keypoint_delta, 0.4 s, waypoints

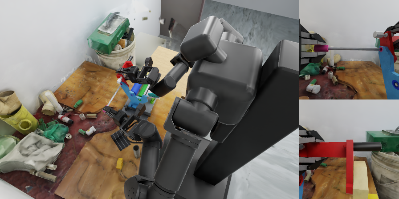R -172 781 730, -89 31 34, 29 95 -10, 35. L -223 809 504, -80 11 59, 11 99 -5, 18. Camera 1028, 0 82 58, 100 0 0

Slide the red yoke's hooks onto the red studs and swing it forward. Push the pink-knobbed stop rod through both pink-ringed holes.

R500500500510533497490467504 L502499507498485499501520497
